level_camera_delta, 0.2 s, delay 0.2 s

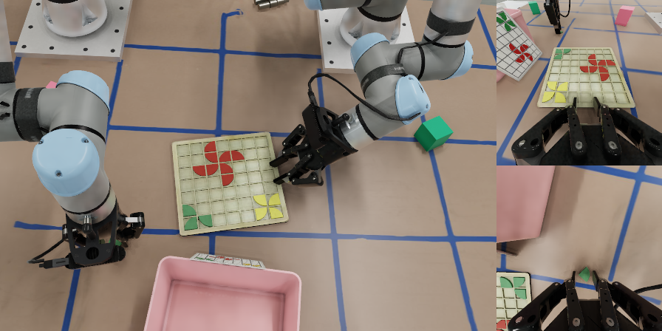R -199 800 281, 1 100 0, -98 1 -20, 39. L 117 798 445, -70 71 -12, -16 0 99, 39. Camera 817, 6 87 50, 100 -7 0

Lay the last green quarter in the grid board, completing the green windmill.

R499502501500499500499 L500500500500500500499
